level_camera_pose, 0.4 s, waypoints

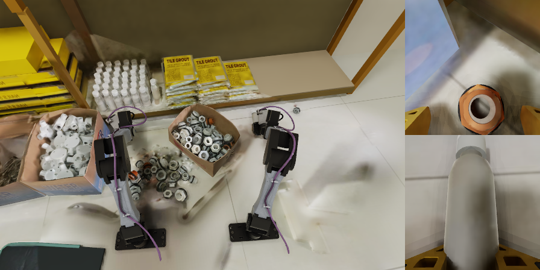R 305 952 698, -7 71 70, 99 -2 12, 26. L -437 938 640, -55 70 46, 65 2 76, 71. Camera 968, 0 83 56, 100 0 0
R576738424493571570599498512026 L391734410445570546565502576071

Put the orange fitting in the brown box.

R573737426489569572599499516000 L391736413445569547565501576072
